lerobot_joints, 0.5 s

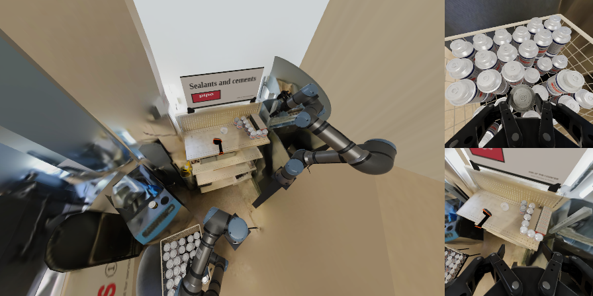R joints -86 -55 -112 -73 88 4, 366 -428 427, 49 -1 -87, -3 -100 0, 87. L joints 25 -200 -95 37 64 64, 62 756 -543, 31 35 -88, 75 -66 1, 60. Camera 31 403 1072, 44 -39 -81, -66 -76 0
{"right_j1.pos": -86.3, "right_j2.pos": -55.2, "right_j3.pos": -112.0, "right_j4.pos": -73.5, "right_j5.pos": 87.6, "right_j6.pos": 4.3, "right_grip.pos": 99, "left_j1.pos": 25.4, "left_j2.pos": -199.8, "left_j3.pos": -95.1, "left_j4.pos": 36.6, "left_j5.pos": 64.5, "left_j6.pos": 63.6, "left_grip.pos": 68}

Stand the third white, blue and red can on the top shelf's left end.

{"right_j1.pos": -88.0, "right_j2.pos": -61.3, "right_j3.pos": -113.3, "right_j4.pos": -67.0, "right_j5.pos": 88.5, "right_j6.pos": 2.8, "right_grip.pos": 100, "left_j1.pos": 25.4, "left_j2.pos": -193.2, "left_j3.pos": -103.8, "left_j4.pos": 38.8, "left_j5.pos": 64.5, "left_j6.pos": 63.6, "left_grip.pos": 68}
